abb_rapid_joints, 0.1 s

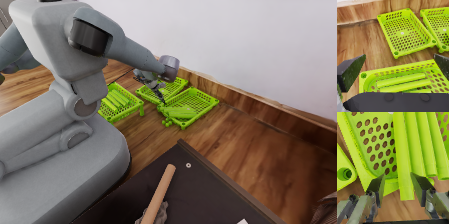R joints -9 79 -66 73 126 10 84, 468 -77 123, 26 -38 -89, -44 -87 23, 42. L joints 116 -76 -73 -136 -19 32 39, 304 325 381, 79 -23 -57, -28 -96 -1, 101. Camera -249 -723 866, 58 49 -66, 64 -77 0
T_ROB_R: MoveAbsJ [-8.6,78.8,-66.4,72.9,125.6,9.7,84.1], vmax, fine, tool0;
T_ROB_R: g_MoveTo 41.8;
T_ROB_L: MoveAbsJ [115.8,-76.0,-72.6,-136.4,-19.3,32.1,38.9], vmax, fine, tool0;
T_ROB_L: g_MoveTo 101.4;

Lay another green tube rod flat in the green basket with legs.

T_ROB_R: MoveAbsJ [-9.6,78.1,-67.1,69.0,125.4,7.6,80.3], vmax, fine, tool0;
T_ROB_R: g_MoveTo 42.2;
